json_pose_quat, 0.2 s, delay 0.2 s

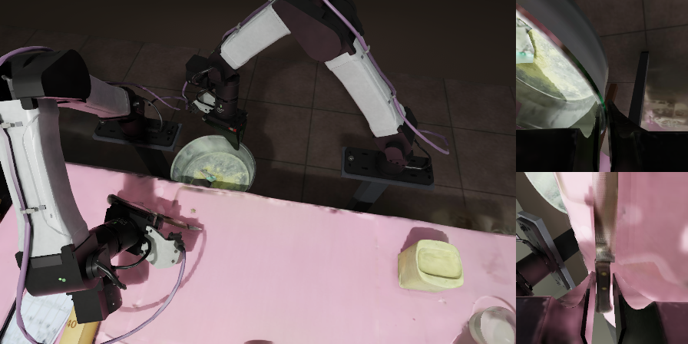R 215 -217 44, -63 12 -76, 75 -17 -64, 17. L -49 -72 -53, 28 -7 -96, -91 30 -29, 6. Camera 409 71 637, -48 -8 -87, -17 99 0
{"right": {"position": [0.215, -0.217, 0.044], "rotation": [0.260, -0.733, -0.588, 0.224], "gripper": 0.017}, "left": {"position": [-0.049, -0.072, -0.053], "rotation": [0.091, -0.582, 0.800, -0.112], "gripper": 0.006}}

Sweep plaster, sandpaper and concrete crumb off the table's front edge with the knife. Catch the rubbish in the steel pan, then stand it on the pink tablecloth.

{"right": {"position": [0.203, -0.226, 0.038], "rotation": [0.248, -0.720, -0.599, 0.249], "gripper": 0.000}, "left": {"position": [-0.046, -0.076, -0.062], "rotation": [0.094, -0.580, 0.801, -0.118], "gripper": 0.000}}
